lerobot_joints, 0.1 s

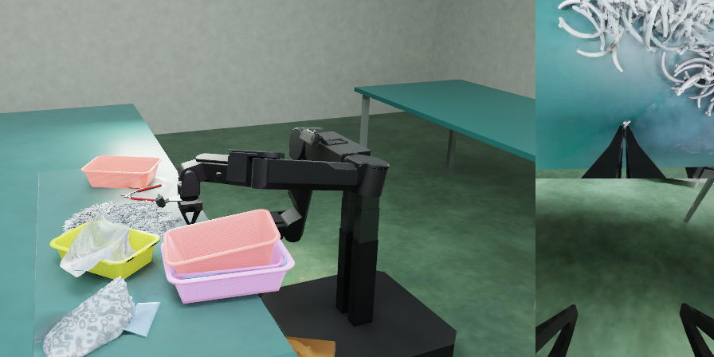R joints -7 9 -1 -87 -1 0 33, 618 -280 -254, 87 -10 -49, -3 -99 14, 99. L joints 102 -8 -105 73 117 55 -76, 640 20 18, 0 1 -100, -10 -99 -1, 3. Torso joints 220. Base. Camera 1051 1650 779, -36 -87 -34, -92 38 0
{"right_j1.pos": -6.8, "right_j2.pos": 8.8, "right_j3.pos": -1.1, "right_j4.pos": -87.0, "right_j5.pos": -0.7, "right_j6.pos": 0.3, "right_j7.pos": 33.4, "right_grip.pos": 99, "left_j1.pos": 102.3, "left_j2.pos": -8.1, "left_j3.pos": -104.7, "left_j4.pos": 72.5, "left_j5.pos": 116.9, "left_j6.pos": 55.1, "left_j7.pos": -76.0, "left_grip.pos": 3, "t1.pos": 220.0, "forward.pos": 0.0, "left.pos": 0.0, "turn_left.pos": 0.0}

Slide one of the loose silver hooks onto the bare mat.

{"right_j1.pos": -6.8, "right_j2.pos": 8.8, "right_j3.pos": -1.1, "right_j4.pos": -87.0, "right_j5.pos": -0.7, "right_j6.pos": 0.3, "right_j7.pos": 33.4, "right_grip.pos": 99, "left_j1.pos": 102.3, "left_j2.pos": -8.3, "left_j3.pos": -104.1, "left_j4.pos": 77.0, "left_j5.pos": 116.9, "left_j6.pos": 55.5, "left_j7.pos": -75.7, "left_grip.pos": 0, "t1.pos": 220.0, "forward.pos": -0.2, "left.pos": 0.1, "turn_left.pos": 0.0}
